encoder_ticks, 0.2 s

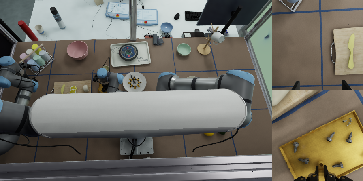R joints 21 -1 23 -68 104 15, 430 240 25, 0 0 -100, 86 -51 0, 14. L joints -87 -80 -104 -80 -135 4, 390 809 215, -13 2 -99, -4 -100 -2, 88. Camera -165 23 1438, 37 -2 -93, -4 -100 1
2292,2034,2306,1269,3231,2220,14,1062,1134,865,1135,510,2094,88

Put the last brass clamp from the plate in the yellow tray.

2292,2034,2306,1269,3231,2220,30,1062,1134,865,1135,510,2094,88
